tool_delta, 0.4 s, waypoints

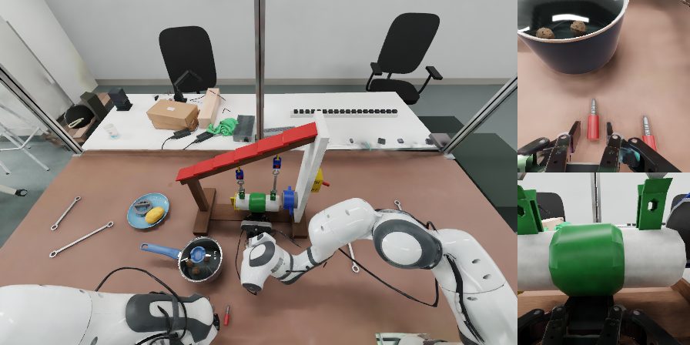R -9 876 455, 5 29 95, 100 3 -6, 41. L -199 906 62, 1 87 49, 100 -1 0, 36. Camera 930, 0 78 63, 100 0 0

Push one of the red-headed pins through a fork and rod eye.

R523501491503499500460 L498499502501500501499
